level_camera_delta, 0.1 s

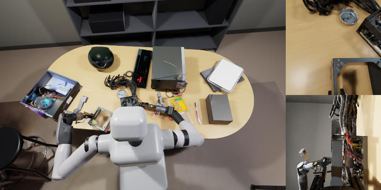R -54 1259 555, -97 0 23, 0 100 0, 42. L -431 1238 460, 32 87 39, 89 -14 -43, 20. Camera 1332, -2 89 45, 100 2 0

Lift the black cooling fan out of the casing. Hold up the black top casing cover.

R496501501500500500499 L499504500500500500499
